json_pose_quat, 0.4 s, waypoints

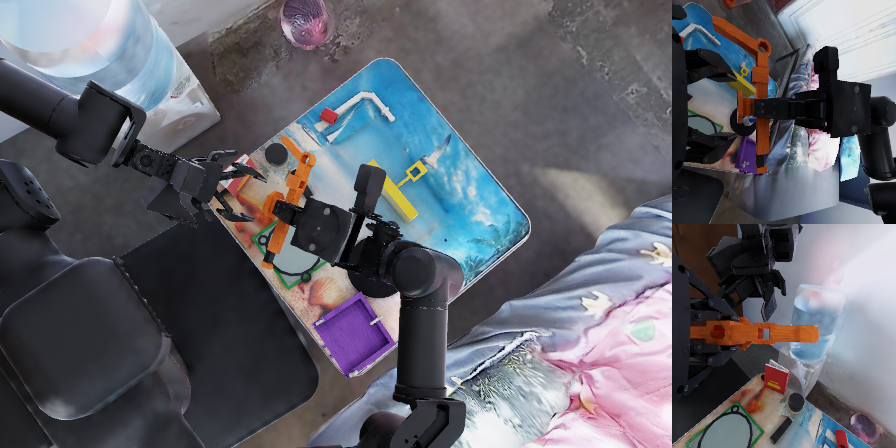R 342 33 337, -36 78 -51, 38 -37 -85, 28. L 314 84 338, 51 -72 -48, -85 -49 -16, 67. Camera 313 -153 1497, 7 9 -99, 78 -62 0
{"right": {"position": [0.342, 0.033, 0.337], "rotation": [0.492, -0.827, -0.266, 0.062], "gripper": 0.028}, "left": {"position": [0.314, 0.084, 0.338], "rotation": [0.192, 0.723, -0.466, 0.474], "gripper": 0.067}}

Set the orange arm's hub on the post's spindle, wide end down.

{"right": {"rotation": [0.491, -0.827, -0.267, 0.063], "gripper": 0.000}, "left": {"position": [0.309, 0.090, 0.342], "rotation": [0.192, 0.723, -0.465, 0.474], "gripper": 0.068}}
